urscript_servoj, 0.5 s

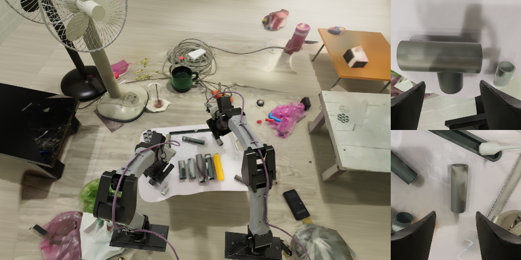R joints 19 128 111 -50 -6 -17, 471 -68 77, 34 22 -92, 59 -81 3, 51. L joints -6 88 51 -49 0 22, 227 219 39, 7 -2 -100, -47 -89 -2, 70. Camera -110 21 985, 55 3 -84, 9 -100 2
servoj([0.3241, 2.2357, 1.9454, -0.8810, -0.0985, -0.2995]) # right
rq_move(105) # right
servoj([-0.1072, 1.5351, 0.8925, -0.8554, 0.0066, 0.3764]) # left
rq_move(51) # left

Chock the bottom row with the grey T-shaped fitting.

rq_move(107) # right
servoj([-0.0971, 1.6165, 0.9029, -0.8420, 0.0012, 0.3708]) # left
rq_move(50) # left
